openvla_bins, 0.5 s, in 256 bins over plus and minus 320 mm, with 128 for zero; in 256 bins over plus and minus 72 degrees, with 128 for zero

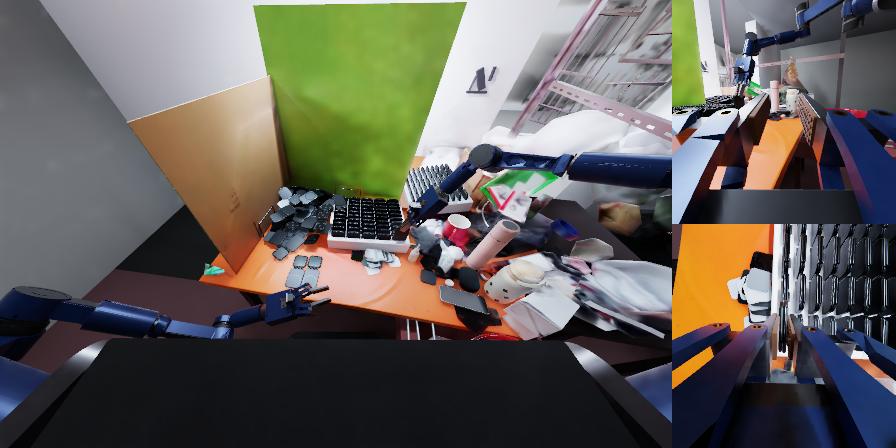R 266 12 737, -43 61 66, 9 -70 71, 7. L -33 213 568, 96 -29 -5, 19 72 -67, 30. Base. Camera 682, 0 -68 -73

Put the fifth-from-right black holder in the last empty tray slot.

128 130 130 128 128 128 0 128 128 128 128 128 128 103 128 128 128
